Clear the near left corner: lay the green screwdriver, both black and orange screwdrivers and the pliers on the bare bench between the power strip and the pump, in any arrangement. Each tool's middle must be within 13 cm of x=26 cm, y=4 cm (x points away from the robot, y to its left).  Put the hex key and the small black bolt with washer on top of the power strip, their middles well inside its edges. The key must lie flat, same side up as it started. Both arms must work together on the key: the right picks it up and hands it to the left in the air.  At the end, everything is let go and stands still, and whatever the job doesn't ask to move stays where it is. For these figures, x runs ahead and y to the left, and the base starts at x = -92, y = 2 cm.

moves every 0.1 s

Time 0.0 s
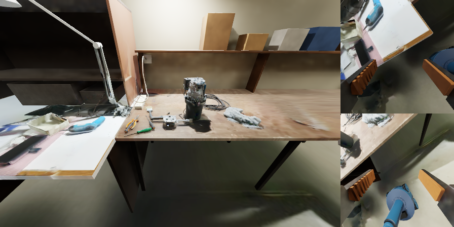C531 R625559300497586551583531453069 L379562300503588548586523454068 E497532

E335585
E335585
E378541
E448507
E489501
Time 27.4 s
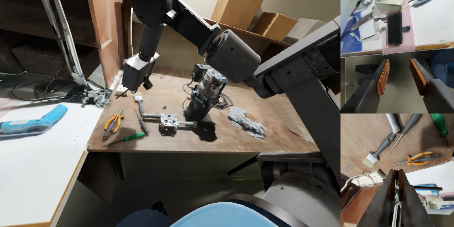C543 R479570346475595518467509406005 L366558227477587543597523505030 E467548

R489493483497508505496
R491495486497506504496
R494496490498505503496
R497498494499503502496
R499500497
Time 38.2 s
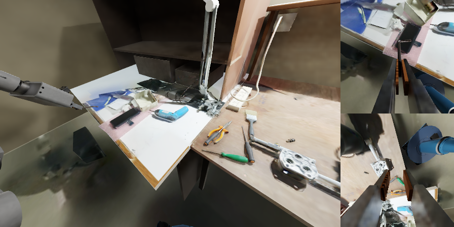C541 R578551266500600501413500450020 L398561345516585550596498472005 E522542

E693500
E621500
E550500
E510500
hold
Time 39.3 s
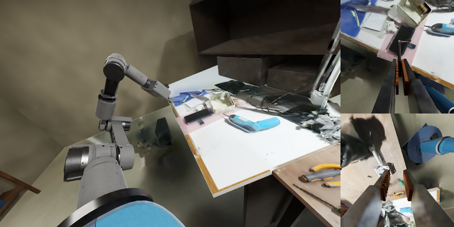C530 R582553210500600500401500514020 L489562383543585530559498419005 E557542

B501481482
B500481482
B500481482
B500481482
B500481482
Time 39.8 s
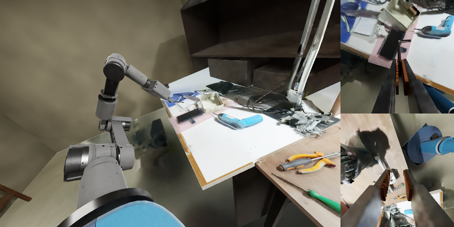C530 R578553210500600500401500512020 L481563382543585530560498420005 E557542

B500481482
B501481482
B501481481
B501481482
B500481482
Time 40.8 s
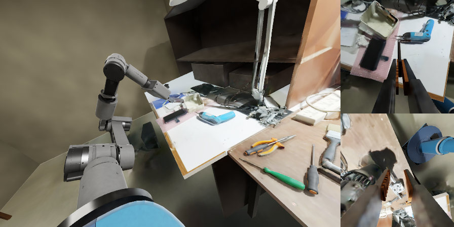C530 R577554212500600500401500513020 L482563385543585530559498419005 E557542

B501481482
B501481482
B500481482
B500481482
B500481482
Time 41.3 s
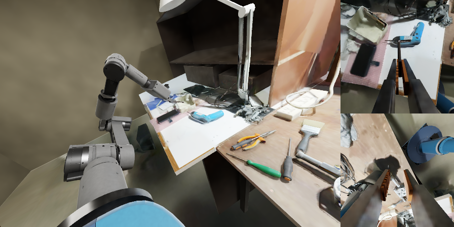C530 R577553205500600500401500514020 L484563378543585529558498419005 E557542

B500481482
B501481482
B501481482
B501481481
B501481482
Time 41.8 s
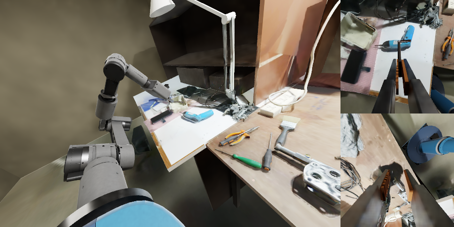C529 R582553206500600500401500514020 L488562379543585530559498419005 E557542

B500481482
B500481482
B500481482
B501481482
B501481482
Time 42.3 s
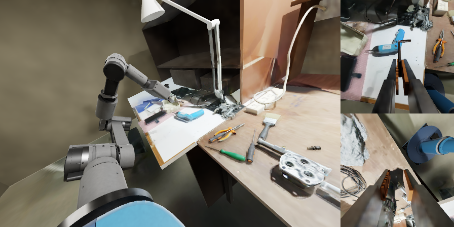C530 R580551206500600500401500513020 L485561378543585530559498419005 E557542

B501481482
B501481482
B501481482
B501481482
B500481482
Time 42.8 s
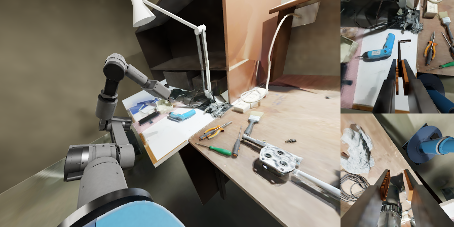C530 R580554210500600500401500512020 L484563382543585530560498420005 E557542

B500481482
B500481482
B501481482
B501481482
B501482481
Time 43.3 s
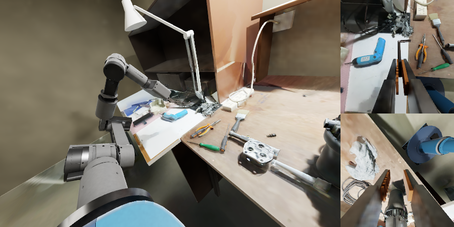C531 R578557211500600500401500512020 L482567383543585530560498420005 E557542

B501482481
B501482482
B501481482
B501481482
B501481482
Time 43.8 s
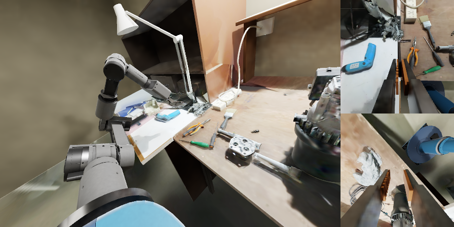C530 R578553210500600500401500513020 L482563382543585530560498420005 E557542

B501481482
B500481482
B500481482
B500481482
B500481482
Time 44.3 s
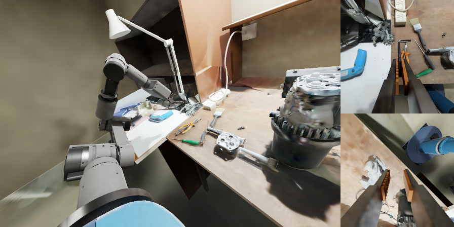C530 R577553212500600500401500513020 L482563384543585530559498420005 E557542

B500481482
B500481482
B500481482
B500481482
B500481482
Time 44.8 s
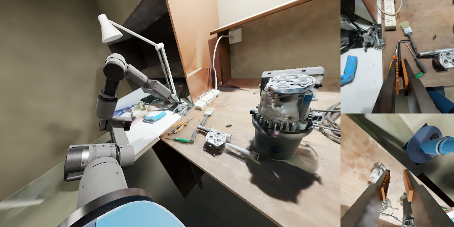C530 R580552210500600500401500513020 L484562382543585530559498420005 E557542

B500481482
B499481482
B499481482
B499482482
B499482482
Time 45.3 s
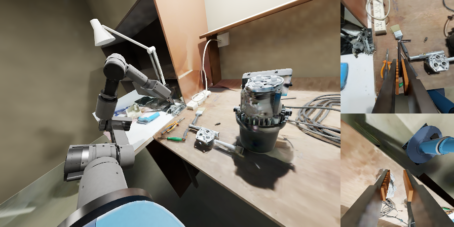C529 R577551210500600500401500513020 L482561383543585530559498419005 E557542

B499482482
B500481482
B500481482
B500481482
B499481482
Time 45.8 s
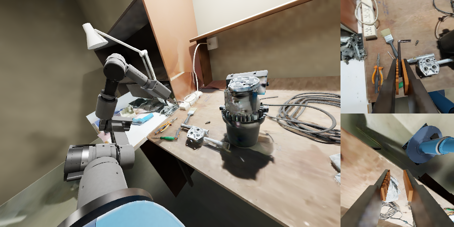C530 R578554212500600500401500513020 L483564385543585530559498420005 E557542

B499481482
B499481482
B499481482
B500481482
B500481482
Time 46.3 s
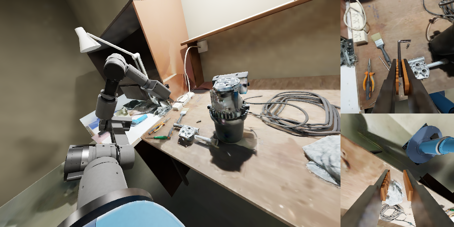C531 R580553208500600500401500513020 L485562381543585530559498420005 E557542

B500481482
B499481482
B499481482
B499481482
B500481482
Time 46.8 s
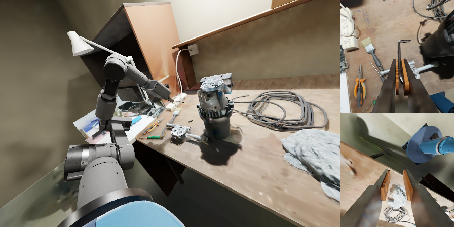C529 R577553216500600500401500513020 L483563389543585530559498419005 E557542

B500486487
B500491492
hold
hold
hold
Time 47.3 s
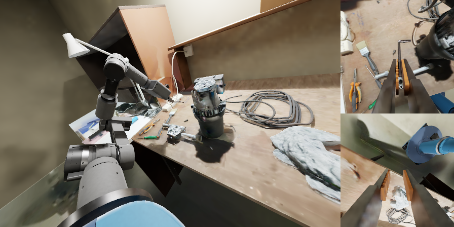C530 R579555216500600500401500512020 L483564388543585530560498420005 E557542

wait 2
L504499511499497498497
L512497542498489492497
L513498580499479486497
L503503608503473485497
L486510616506472488497
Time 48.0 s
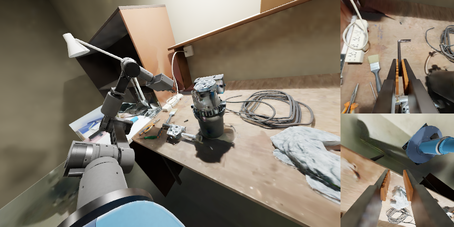C530 R579555216500600500401500512020 L485564425547575546581485443005 E557542

L474514600507476493497
L476511564506485498497
L489505524503495500497
L498501504
hold
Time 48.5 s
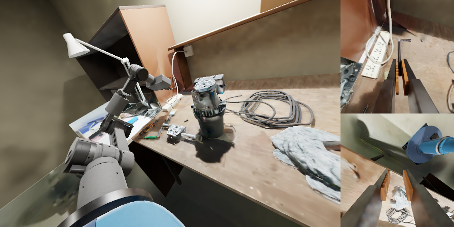C530 R579555216500600500401500512020 L478567447540570559589485457005 E557542

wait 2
L499503506501498500497
L497512519503494500497
L493523534506490500497
L490531544509488501497
L488537546511490502497
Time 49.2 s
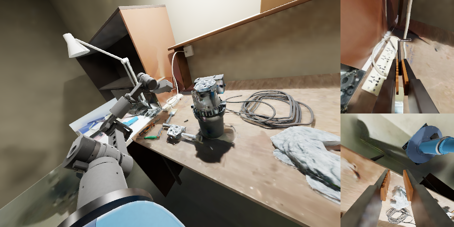C530 R579555216500600500401500512020 L475577463530563572595489470005 E557542

L489539542513493503497
L492539533512497504497
L496537523510501504497
L498531514507502503497
L499520506504502503497
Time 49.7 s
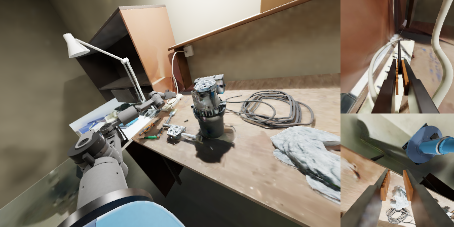C530 R579555216500600500401500512020 L473595476526550582596499471005 E557542

L500508502
hold
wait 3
L500501500
L500502501
L500502501
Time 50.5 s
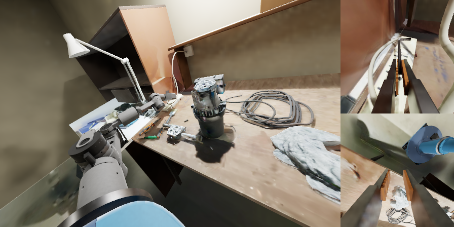C530 R579555216500600500401500512020 L473597477526550583596500470005 E557542

L500502501
L500502502
L500502502
L501502501499500500497
hold
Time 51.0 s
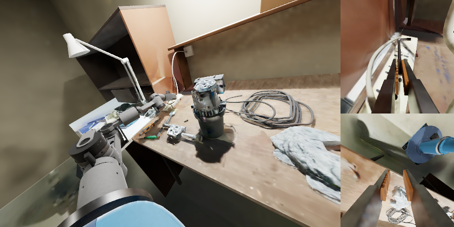C530 R579555216500600500401500512020 L473598478526551582595500470005 E557542

L501502501
L500502501
L500502501499501500497
L500502502
L501502501
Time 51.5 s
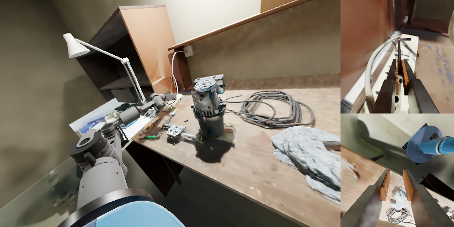C530 R579555216500600500401500512020 L473599478526551582595500470005 E557542

L501502501
L501502501
L501502501
L500502501499500500497
L500502501
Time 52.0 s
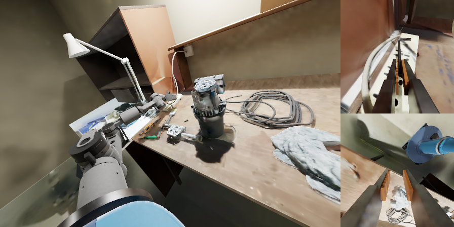C530 R579555216500600500401500512020 L473600479526552581595500470005 E557542

L501502501
L501501501
L500501501
L500502500
L500503500
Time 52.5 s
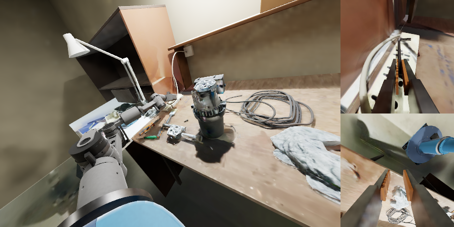C530 R579555216500600500401500512020 L473601479526552581595499470005 E557542

L500503500
L500502500
L500502500
L500502500
L500502500
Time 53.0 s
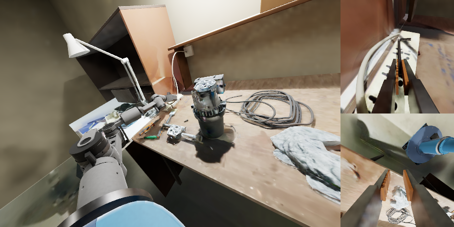C530 R579555216500600500401500512020 L473602479526552581595499470005 E557542

L500503500
L500500500
L500500500
hold
hold
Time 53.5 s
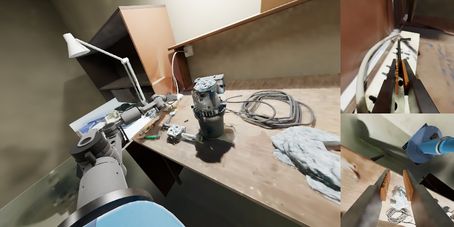C530 R579555216500600500401500512020 L474602479527552581595499469005 E557542

L500501500500500500514
L500501500500500500512
L500500500500500500505
hold
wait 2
L499487500
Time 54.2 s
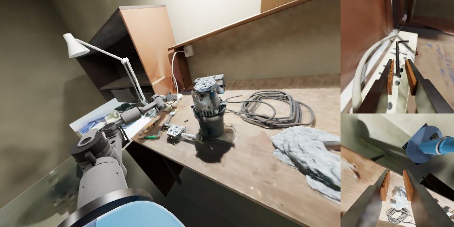C530 R579555216500600500401500512020 L474602479527551581595500469016 E557542

L499473500
L503465483495504503515
L508462467490509506515
L509461462489511505500
L509461461489511505500
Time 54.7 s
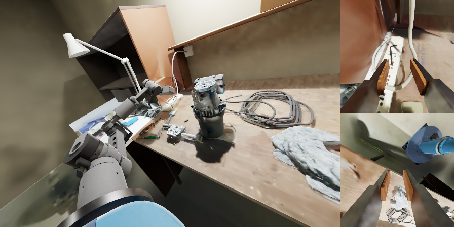C530 R579555216500600500401500512020 L476583466531565570590504457031 E557542

L506477478494506503500
L504492494
hold
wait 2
L504505493498502501500
L513515474495509505500
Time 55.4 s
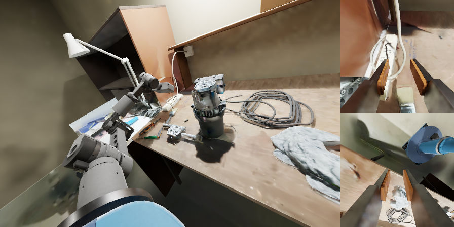C530 R579555216500600500401500512020 L478580462533568566588504453031 E557542

L523526449491519508500
L527534427488527511500
L525537412487532512500
L519534405487533512500
L510529411488531511500
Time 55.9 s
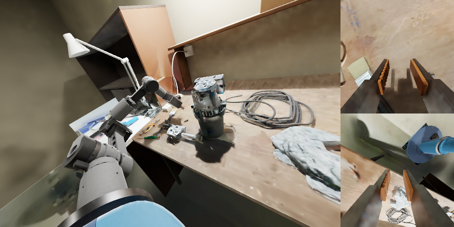C530 R579555216500600500401500512020 L491599418541588526547504412031 E557542

L504521427491527508500
L500512455494517505500
L499504483498506502500
L500501497
hold
